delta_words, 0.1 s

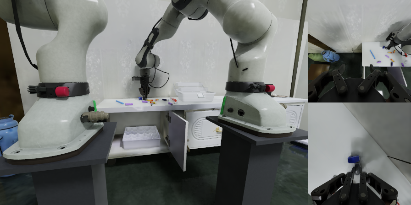R -73 153 993, 1 100 0, 49 0 87, 21. L -380 -223 692, -10 88 47, 98 0 20, 88. Camera 498, 0 19 98, 100 0 0

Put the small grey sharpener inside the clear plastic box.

R right 1 up 4 tipleft 1 close 21
